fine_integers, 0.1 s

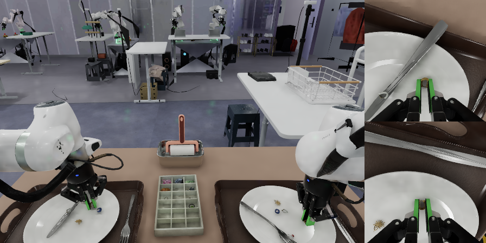R 386 -356 23, 0 1 -100, -98 -18 0, 14. L 444 291 24, 5 -7 -100, 35 -93 8, 14. Camera -99 -4 572, 90 1 -44, 1 -100 -1
38590,-35585,2311,-24131,20057,56,1369,44395,29109,2419,30129,5447,535,1407

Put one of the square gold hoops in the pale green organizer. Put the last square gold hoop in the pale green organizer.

38575,-35584,3494,-24143,20049,63,9,44505,29105,3399,30138,5430,528,0
